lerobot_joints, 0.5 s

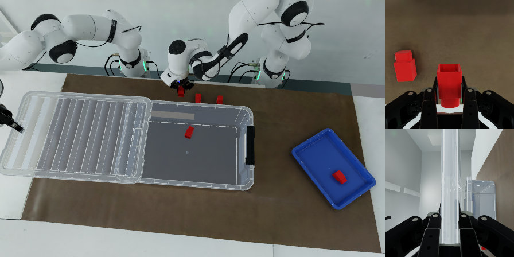R joints -45 52 -18 -72 92 56 -32, 573 -751 207, 47 87 11, 2 12 -99, 15. L joints -38 7 -31 -120 3 125 -66, 248 -90 88, -4 0 -100, -1 -100 0, 32. Camera 979 30 1286, -40 -3 -92, -8 100 0
{"right_j1.pos": -45.0, "right_j2.pos": 51.6, "right_j3.pos": -18.4, "right_j4.pos": -72.3, "right_j5.pos": 92.2, "right_j6.pos": 56.0, "right_j7.pos": -31.7, "right_grip.pos": 17, "left_j1.pos": -37.6, "left_j2.pos": 7.2, "left_j3.pos": -31.0, "left_j4.pos": -119.8, "left_j5.pos": 3.4, "left_j6.pos": 125.5, "left_j7.pos": -65.8, "left_grip.pos": 36}

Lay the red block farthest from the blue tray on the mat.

{"right_j1.pos": -45.0, "right_j2.pos": 51.6, "right_j3.pos": -18.4, "right_j4.pos": -72.3, "right_j5.pos": 92.2, "right_j6.pos": 56.0, "right_j7.pos": -31.7, "right_grip.pos": 1, "left_j1.pos": -39.0, "left_j2.pos": 13.7, "left_j3.pos": -29.4, "left_j4.pos": -123.5, "left_j5.pos": 10.5, "left_j6.pos": 135.3, "left_j7.pos": -72.0, "left_grip.pos": 6}
